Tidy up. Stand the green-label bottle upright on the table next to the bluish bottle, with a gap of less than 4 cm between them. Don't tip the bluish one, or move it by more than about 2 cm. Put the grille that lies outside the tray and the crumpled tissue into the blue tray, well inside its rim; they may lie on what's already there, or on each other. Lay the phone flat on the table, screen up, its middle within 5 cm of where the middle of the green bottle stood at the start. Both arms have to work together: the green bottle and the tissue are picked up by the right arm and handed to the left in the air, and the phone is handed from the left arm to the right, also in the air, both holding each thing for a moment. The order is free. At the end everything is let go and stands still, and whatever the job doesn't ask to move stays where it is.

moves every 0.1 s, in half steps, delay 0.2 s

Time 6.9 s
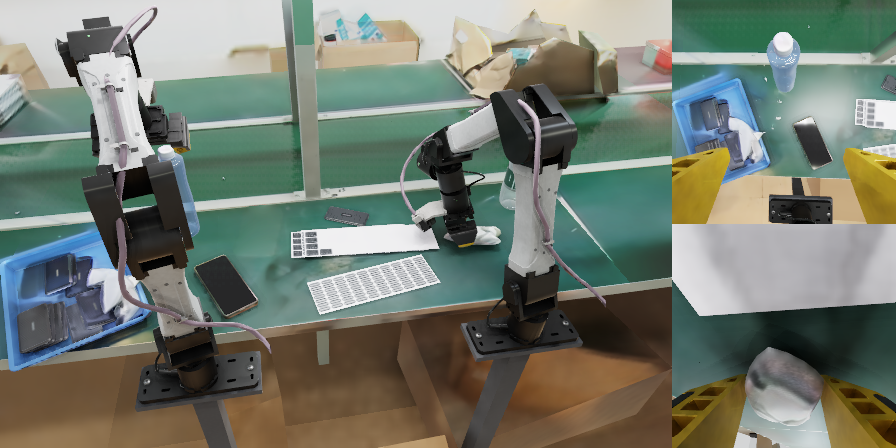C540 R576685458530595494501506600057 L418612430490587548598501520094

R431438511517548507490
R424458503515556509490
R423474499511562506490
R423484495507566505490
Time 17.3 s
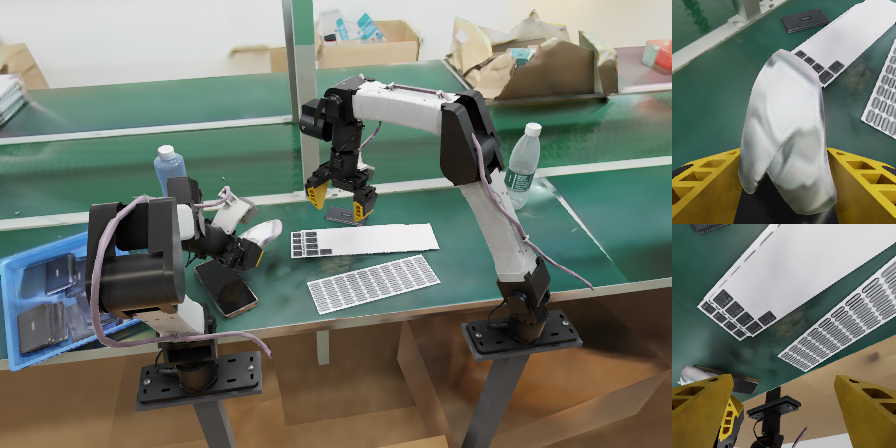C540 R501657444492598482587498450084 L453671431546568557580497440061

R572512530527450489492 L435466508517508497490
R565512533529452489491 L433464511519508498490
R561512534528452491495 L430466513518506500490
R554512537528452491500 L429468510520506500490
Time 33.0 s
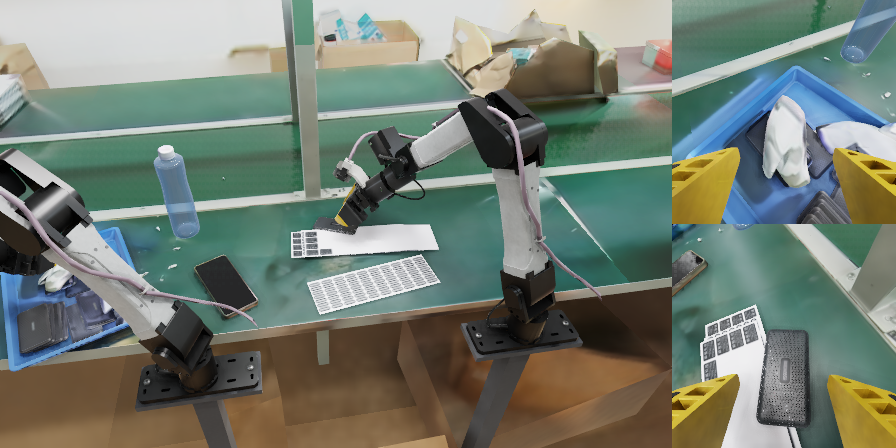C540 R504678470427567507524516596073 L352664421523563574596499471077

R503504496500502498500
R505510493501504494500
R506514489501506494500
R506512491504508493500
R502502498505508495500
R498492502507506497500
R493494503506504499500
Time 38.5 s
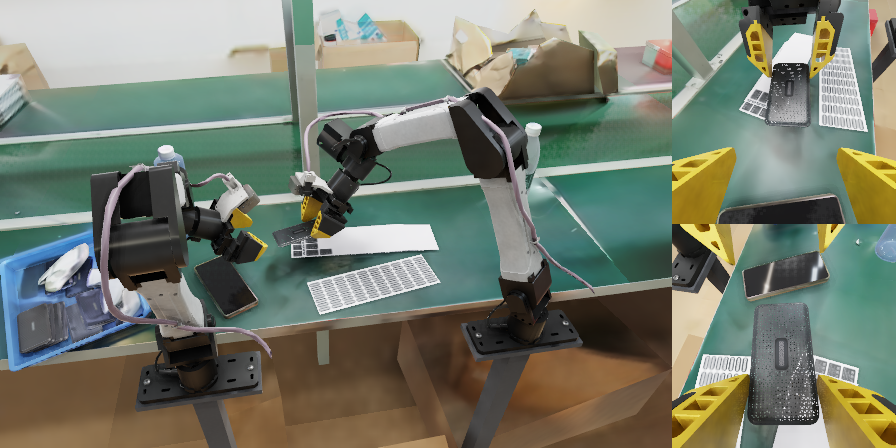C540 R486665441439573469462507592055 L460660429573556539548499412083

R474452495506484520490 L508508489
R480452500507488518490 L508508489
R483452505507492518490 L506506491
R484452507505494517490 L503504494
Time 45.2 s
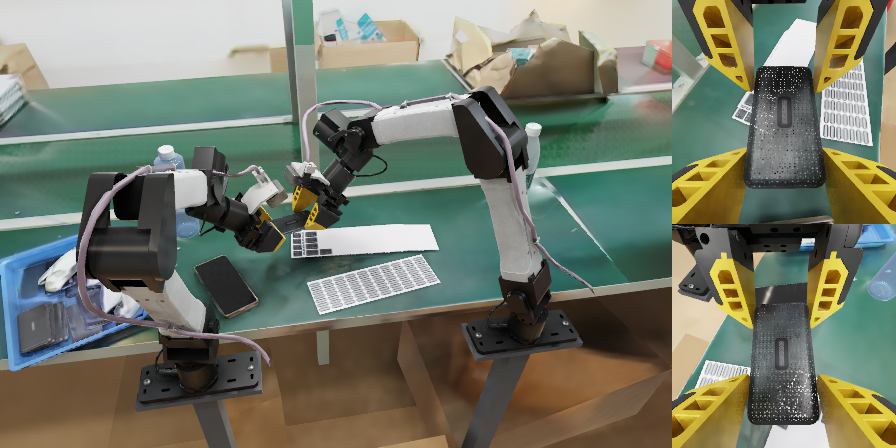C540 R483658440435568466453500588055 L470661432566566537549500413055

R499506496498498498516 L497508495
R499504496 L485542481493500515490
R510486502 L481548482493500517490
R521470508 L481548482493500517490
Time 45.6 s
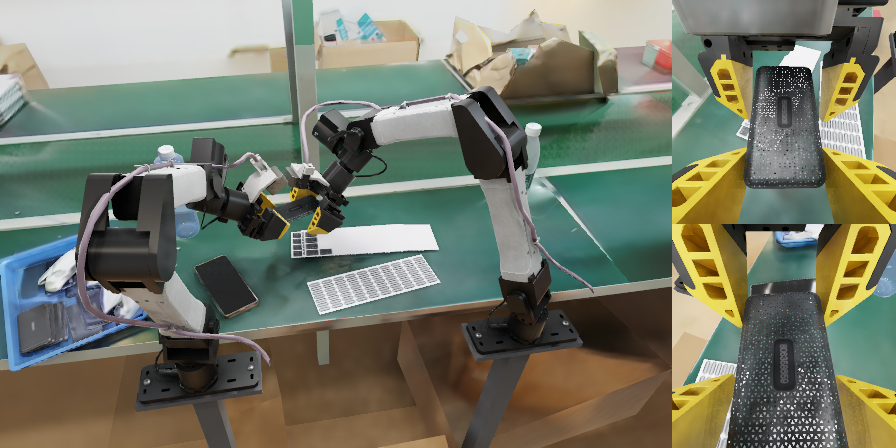C540 R483659440436570467454500589079 L472654435571558539549498413055

R534452523 L482542488495498515490
R546436537502496511500 L485532495497498514490
R560436546505502515500 L469522492498490510490
R567434544506504522500 L456516485499482506490
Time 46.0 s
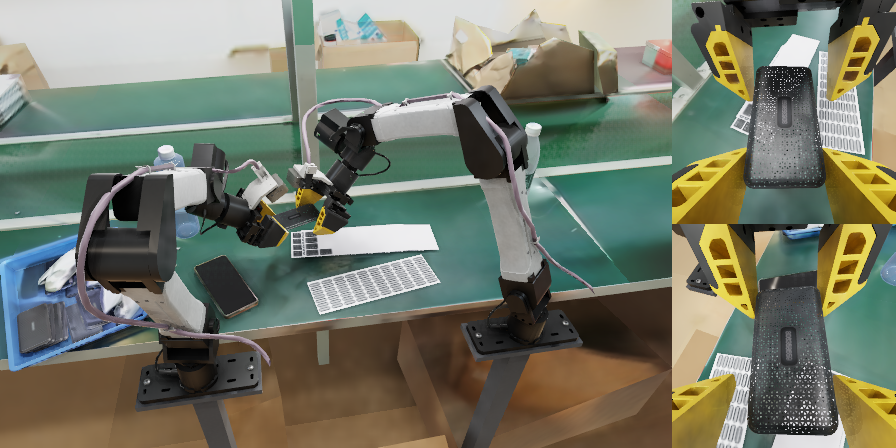C540 R486659439440572464454506589079 L472657432570561537548497413055

R574442529504510523500 L437510478500472500490
R583460514500516522500 L427500476504466499490
R584478506496524522500 L424500473505464497490
R585484504494528521500 L424500471505464497490
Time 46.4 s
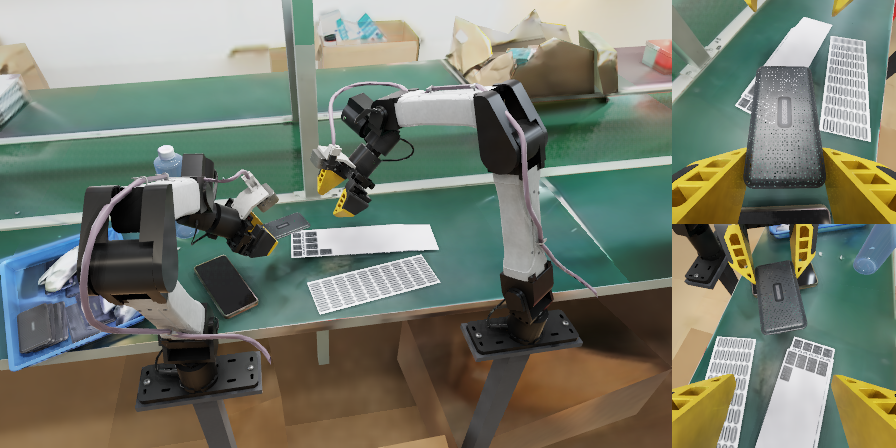C540 R498653448435570471461502592079 L464661429563565542557498418055

R587486503492532521500 L426500471505466497490
R585486502490532520500 L428498472505466495490
R586488500490534520500 L430498472507468495490
R584488500492534521500 L432496472507470495490
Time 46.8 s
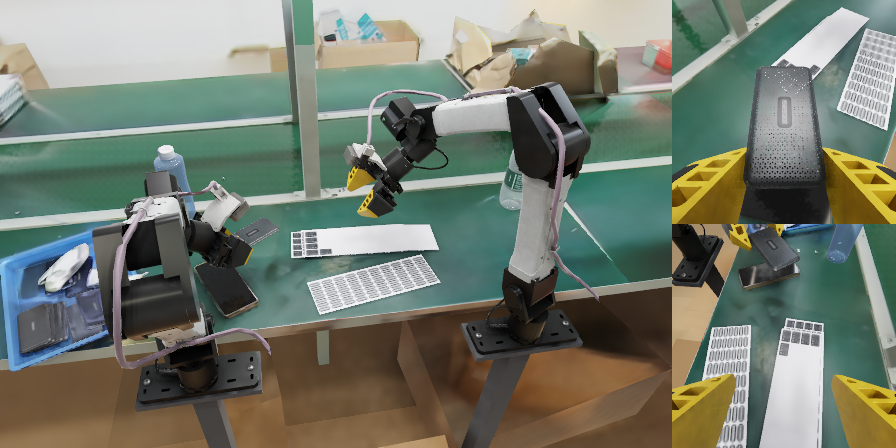C540 R511654450427566482475498597079 L452663424553565554573499431055

R584490500494532521514 L434496473509472496490
R581492502494532521514 L434496475511472496490
R581494502496532522507 L434496475513472496490
R582494500496532522500 L434496473513472498490
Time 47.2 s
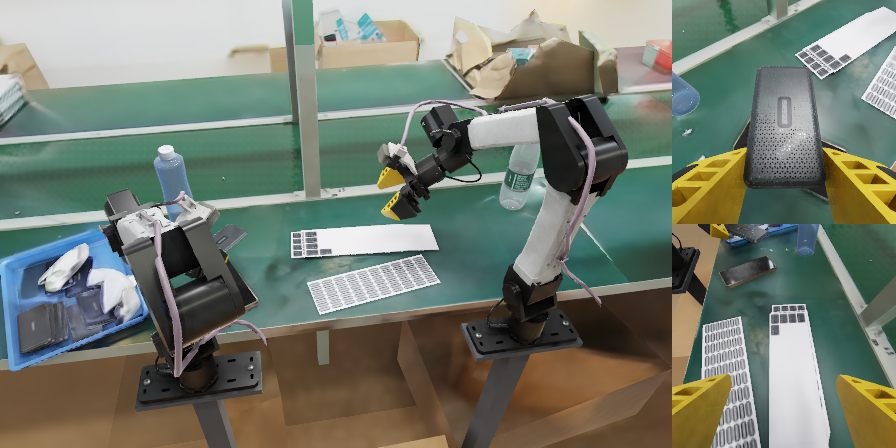C540 R527655453420560500499498600090 L437664418538565566587498451055

R580494499498532522500 L434496475513472498490
R580494499500530522500 L434498475511472498490
R580496499500530522500 L432498474511472496490
R578498499502530523500 L432496474511470498490
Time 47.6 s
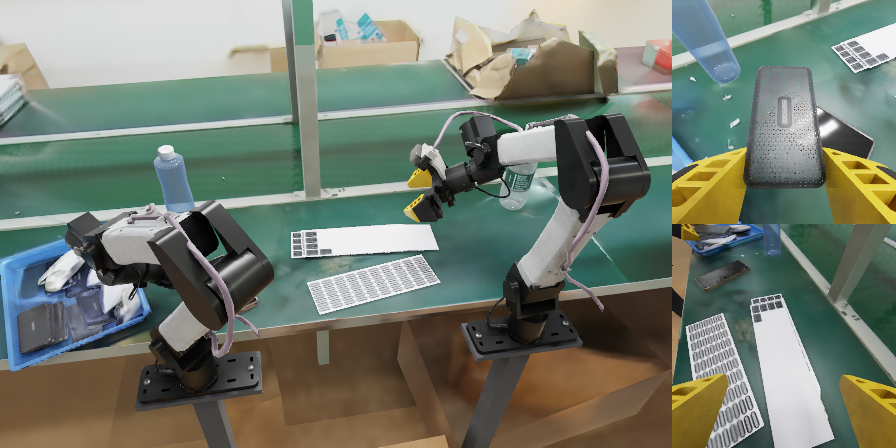C540 R541656455418554518521499598093 L424665413523564574595499470055

R576496499504528521500 L427494476512470500490
R576496497506528522500 L425490477512470500490
R576496499508528522500 L419490478512468502490
R574498498508528520500 L415486477511468504490
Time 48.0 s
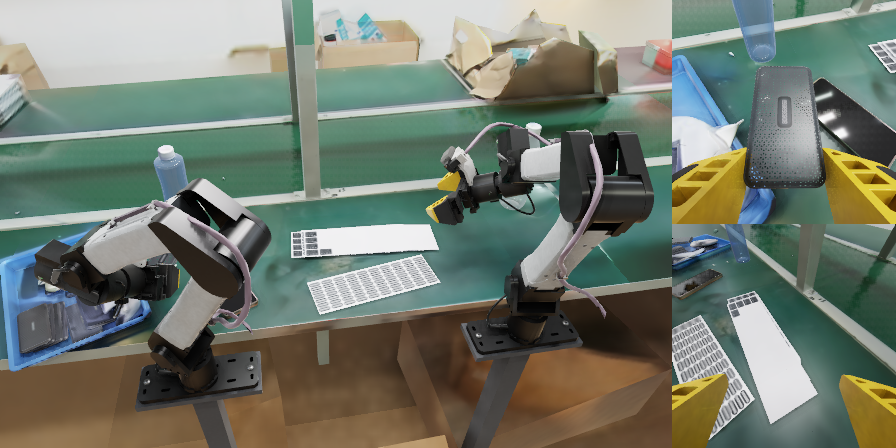C540 R556658458420548537542499591093 L413668407510563577599497489055

R574498498508528520500 L411484476511466504490
R574498498510528520500 L409482476511464504490
R574498498511528518500 L407480476512462502490
R572500498511528518500 L407480474512460500490
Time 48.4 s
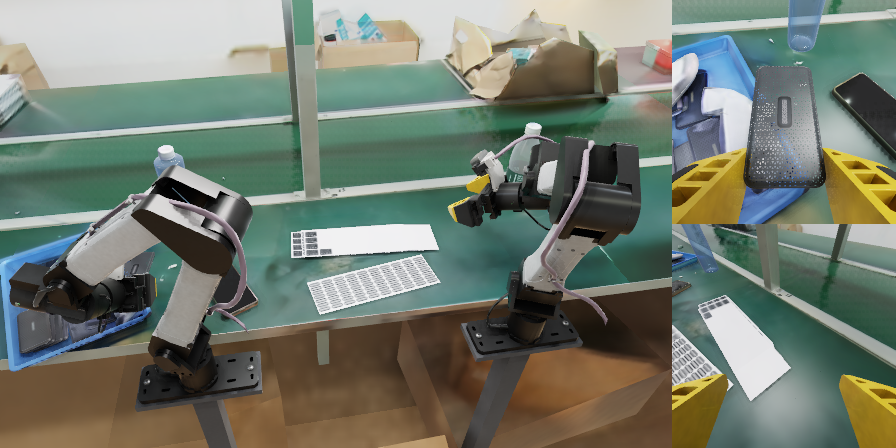C540 R570659460427541555560499580093 L401670402495562578600499507055

R570500497511528518500 L408482472513460498490
R570506497508528520500 L408482472513460496490
R570510495506528522500 L412490471511460496490
R570512495504528521500 L416498471509462496490
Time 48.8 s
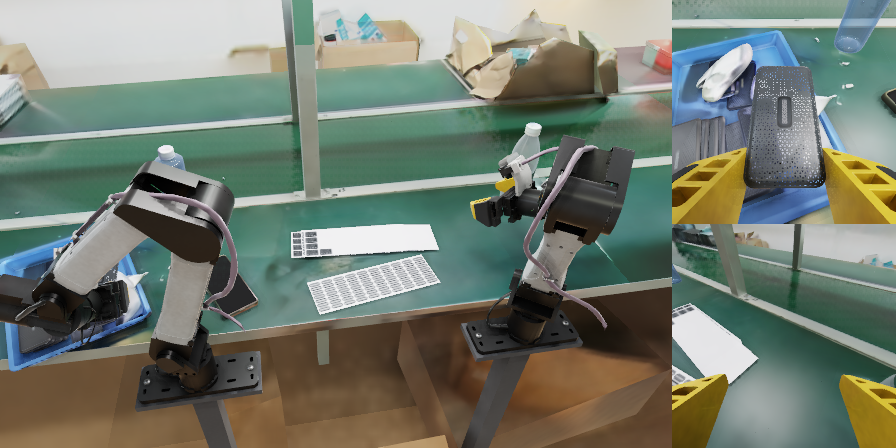C540 R585659463439533572575495566093 L388671398478560577596502526055

R568512495506528520500 L436514475507468493490
R568514495506528520500 L451530480508474491490
R569516493504528521500 L472538486506480491490
R570518495504530523500 L492548490506486489490
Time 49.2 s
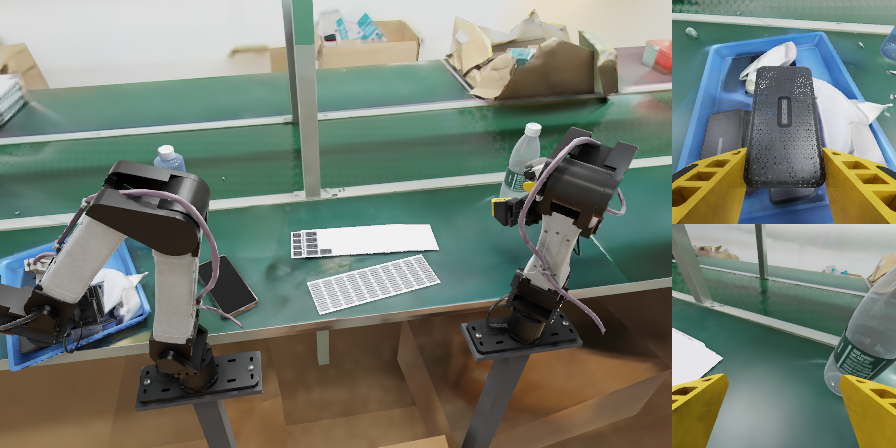C540 R599660465453524585586492550093 L376673394464557574591504541055

R565520501504530521500 L500544492504490489490
R556524503500526522500 L499536494504492491490
R543526500496522522500 L497524493503494494490
R531522510495518517500 L495512495505494495490
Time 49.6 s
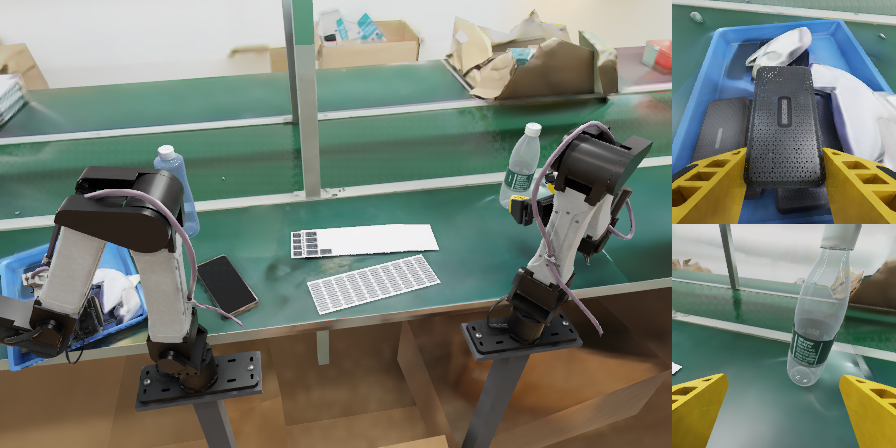C540 R612661468467515593594492534093 L374680393462557573589502545055

R519518518496514511500 L495504495505494495490
R516516522498512510500 L495500495505494497490
R512510523499508504500 L495500495505494497490
R511506518499506504500 L495500495505494497490
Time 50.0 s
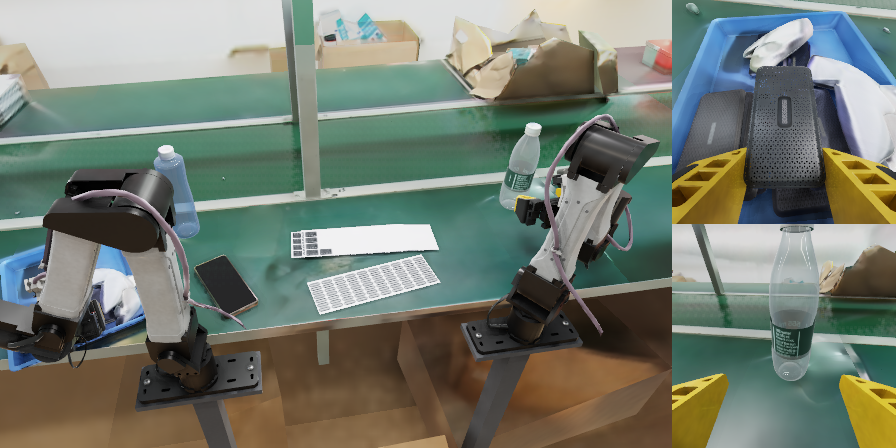C540 R616664470475513596597499525093 L374682393463557573589501545055

R509500518 L497500495505494497490
R504498519 L498500498505496497490
R502500521
R502500521
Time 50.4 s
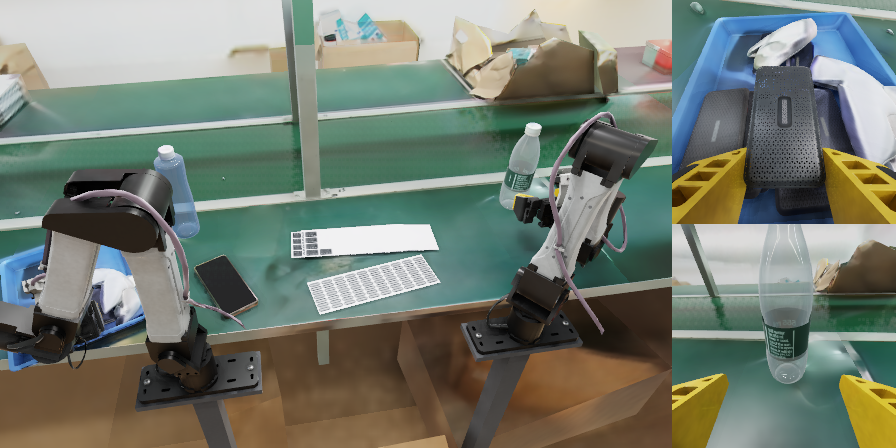C540 R617665473478513597597502522093 L374682393461557572588500547055

R502500519
R504498511
R505496507
R505496505
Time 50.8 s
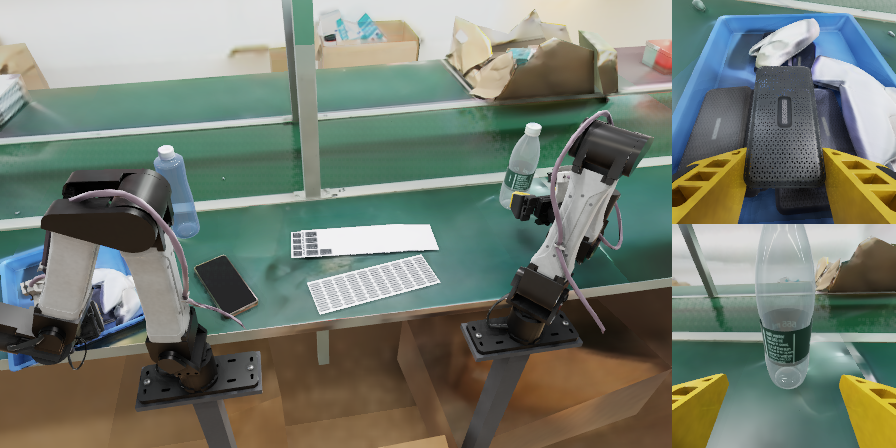C540 R616666475478514597598502522093 L374682392461557573588499548055

R505494505
R503494505
R503496505
R502498502
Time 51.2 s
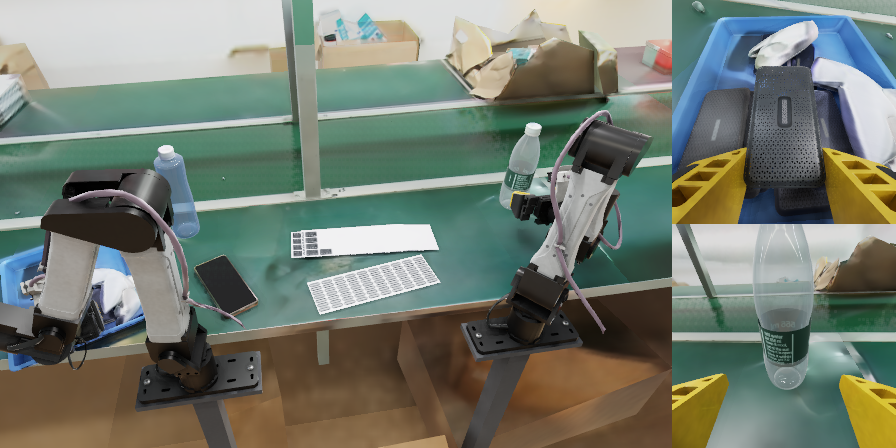C540 R617666476478514597598502521093 L374682393461556573588498548055

hold
hold
hold
R494504519 L500498500498500500519
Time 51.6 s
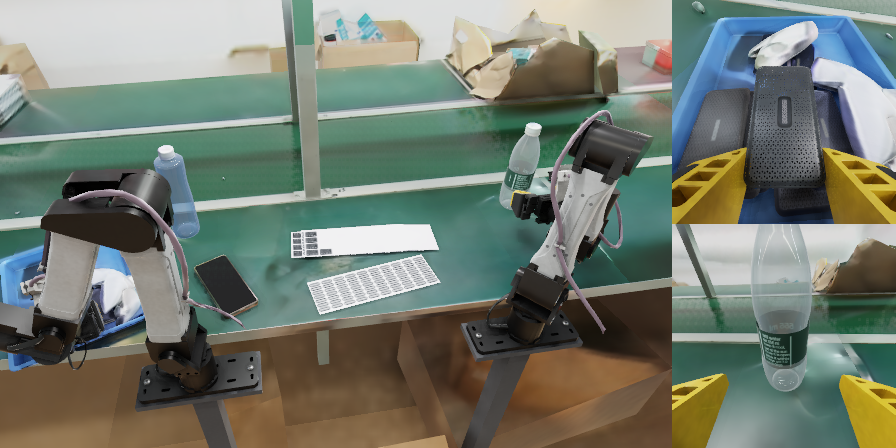C540 R617666476479513597598502521093 L374682393461556573588498548055

R489510537503498496500 L500498500498500500519
R485516556 L500498500498500500512
R490518563
R493514566498506502500 L500478500
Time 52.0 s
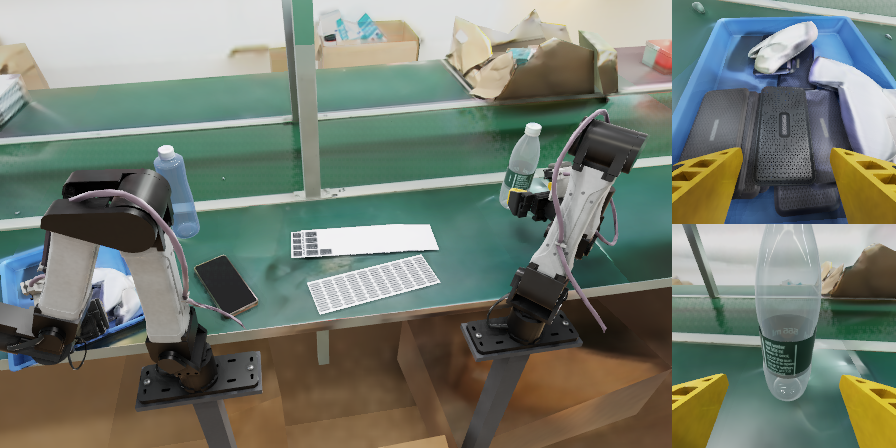C540 R615666480475512596597499525093 L374682393461556573588498548072

R496510562498508502500 L500458500
R498510553497508504500 L490430498499500506500
R499510545497508504500 L476408497497500514500
R505510527495508505492 L485402503499504516500
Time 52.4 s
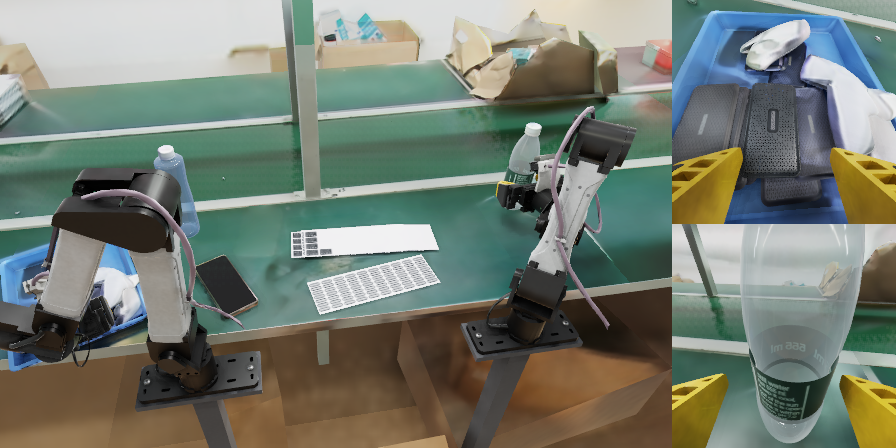C540 R612667491474511596596497526093 L377680393465558574588493548072

R505510515495506505492 L500406508499510516500
R507508505495506505484 L525424519503518515500
R504508503495504505484 L541436530505524517500
R502508500495504505484 L554446537507528518500
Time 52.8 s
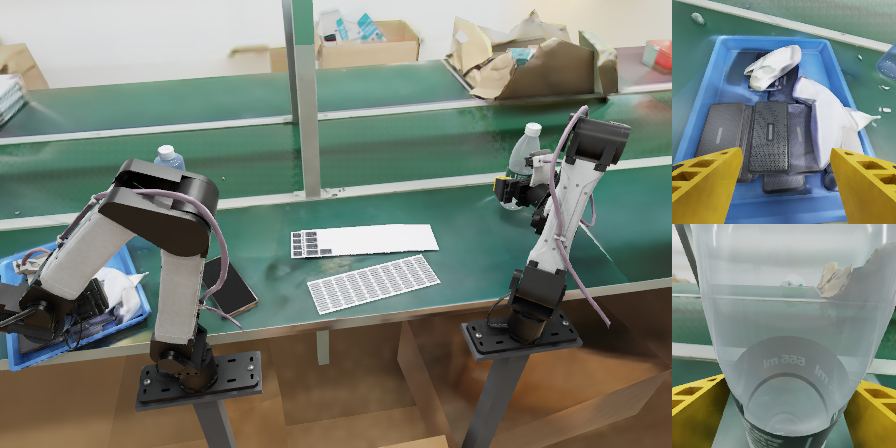C540 R612668496476511596597497525083 L379668393466558574588492547072

R502506500497504504487 L561452543509532518500
R500504500497502504492 L567458544509534516500
R498506500 L573466543510534512500
R496504499497498504492 L577470544510532510500
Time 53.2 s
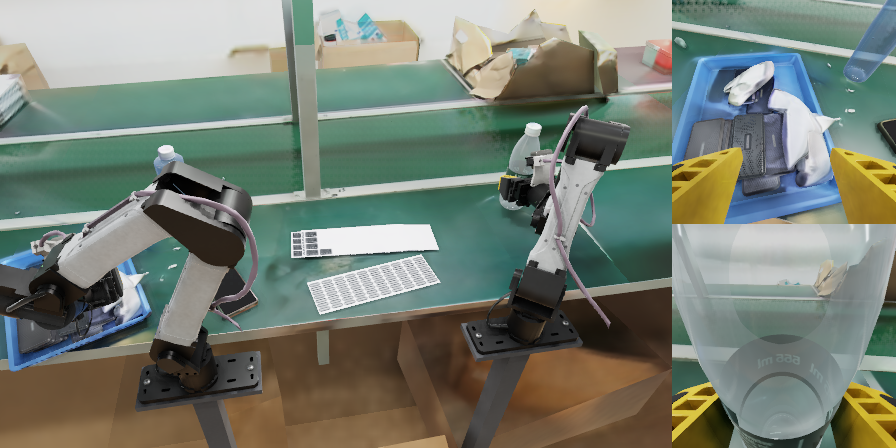C540 R612668496478512597597498523063 L388661397472554579593495536072

R496502499498498502492 L579472542510532510500
R496482497498500502492 L581472542511532508522
R496464497 L580474540511532506522
R497436495 L580474538512530502511
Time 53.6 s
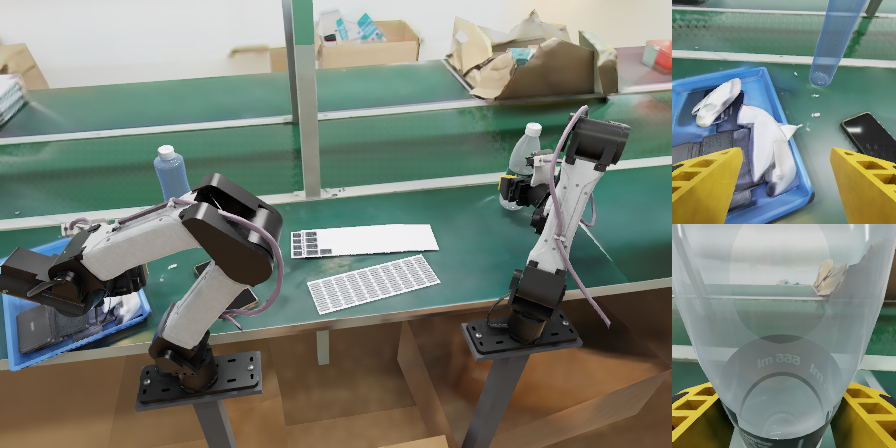C540 R613668496478512597597499522063 L400656403483550585598497521078

R497410495507498497490 L582476539510530500500
R496386497513498494490 L582476539510530500500
R492370498518496491490 L583476537509528496500
R473382493518488491490 L583478535508524491500
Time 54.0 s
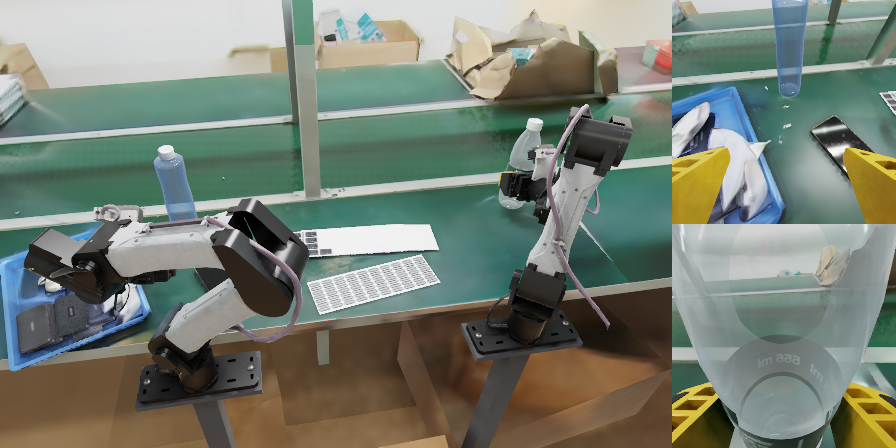C540 R612665495477519595597505522063 L412652409496546589600502504093

R455392489520482490490 L581480532508524489500
R434416483518474489490 L577482531504520489500
R421436478516470491490 L573486531502518488500
R414454471516466493490 L570488530500516488500
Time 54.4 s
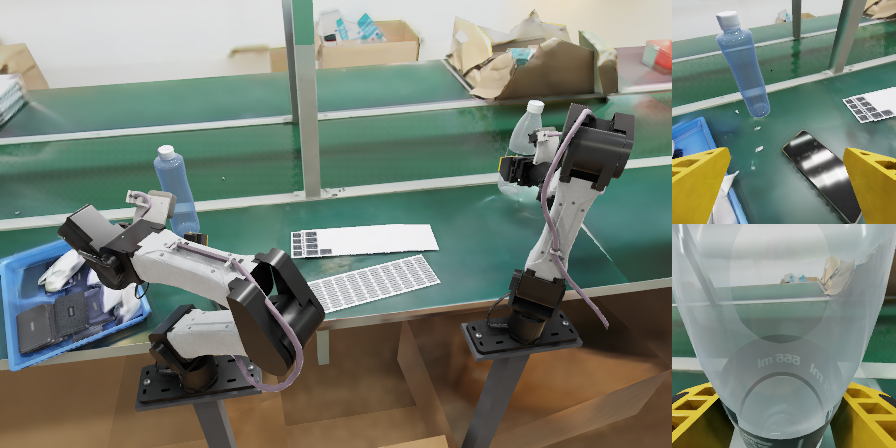C540 R607653494473518595596505526063 L426647416512540591599505485093

R413468465514466492490 L566490529497512485500
R412476460511466494490 L564490529496512487500
R412472460512466492490 L561490530496510489500
R412472460512466492490 L557490530498510489500
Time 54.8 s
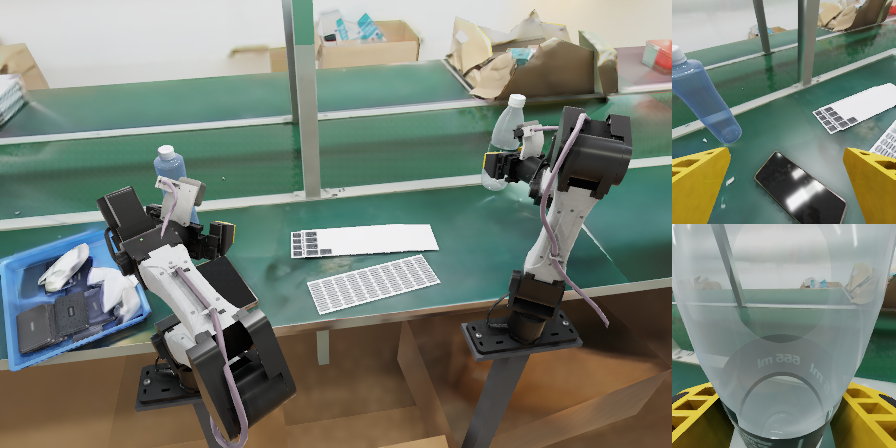C540 R596650492461516591592505538063 L439643420527535589595505469093

R412472458514466492490 L557490532498508491500
R412474458513466494490 L556494535496508491500
R414478459511466494490 L558494538495510493500
R416478459511466496490 L556492537497510493500
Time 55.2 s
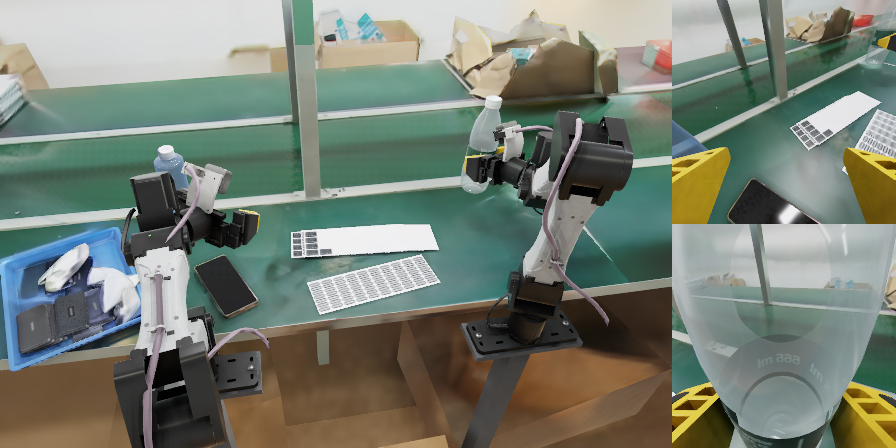C540 R580649487446516582584505554063 L453639425543531585589503454093

R417478457513468496490 L558484538499512494500
R417478457513468496490 L562476537503512494500
R419478458513468496490 L564468539505514495500
R421476458513468496490 L566456539507514495500
